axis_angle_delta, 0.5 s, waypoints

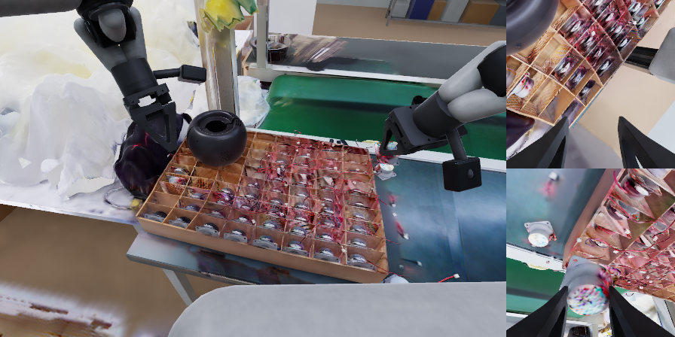R 406 -197 152, 37 12 -92, -27 96 1, 33. L 397 208 178, -38 -32 -87, -75 -45 49, 41. Base. Camera 62 60 459, 70 0 -72, -1 -100 -1

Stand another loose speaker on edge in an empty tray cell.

right position: -0.8 2.6 1.9; rotation: 0.06 -0.74 0.67 5.7; gripper: 2.2
left position: -0.6 -1.0 1.8; rotation: 0.15 0.66 0.74 8.6; gripper: 4.2
base: 0.0 0.0 0.0
